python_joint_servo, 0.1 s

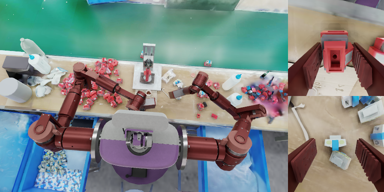R joints 150 -54 -137 -120 65 109 43, 374 -220 55, 28 12 -95, 38 -92 0, 51. L joints 14 92 5 -112 -75 91 54, 242 13 36, 0 0 -100, -20 98 0, 36. Camera -41 -13 1148, 32 1 -95, 8 -100 1
right.servo_j([2.611, -0.936, -2.397, -2.099, 1.127, 1.897, 0.746])
right.gripper.move(0.051)
left.servo_j([0.247, 1.611, 0.093, -1.954, -1.311, 1.589, 0.939])
left.gripper.move(0.036)

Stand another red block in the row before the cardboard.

left.servo_j([0.245, 1.615, 0.102, -1.956, -1.309, 1.583, 0.955])
left.gripper.move(0.022)
